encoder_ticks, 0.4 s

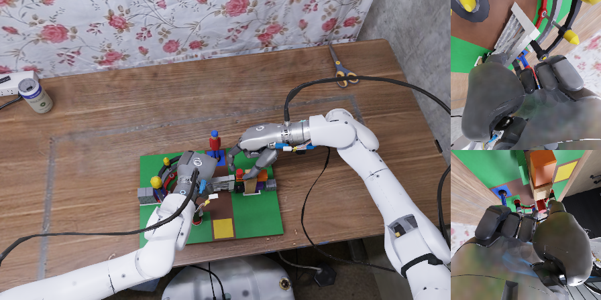R joints -26 -36 -28 -70 -8 53 51, 482 -67 151, -34 37 -86, -75 -66 2, 28, tips -69 -145 225, -64 -183 227, -24 -140 128, -9 -151 127, 10 -155 115. L joints 14 51 83 -133 50 50 -27, 483 16 119, 8 1 -100, 99 -7 8, 11, tips -62 162 204, -62 182 206, -31 151 116, -11 156 108, 6 158 101. Camera 112 38 1037, 45 -8 -89, -17 -98 0
1755,1643,1732,1256,1961,2655,2631,28,-69,-145,225,-64,-183,227,-24,-140,128,-9,-151,127,10,-155,115,2205,2632,2992,537,2615,2621,1744,11,-62,162,204,-62,182,206,-31,151,116,-11,156,108,6,158,101

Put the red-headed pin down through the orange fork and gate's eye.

1778,1632,1734,1255,1997,2645,2663,32,-68,-146,225,-64,-183,227,-24,-140,128,-9,-151,127,10,-155,115,2205,2632,2992,537,2615,2621,1744,0,-62,162,205,-62,182,206,-31,151,116,-11,156,108,6,158,101
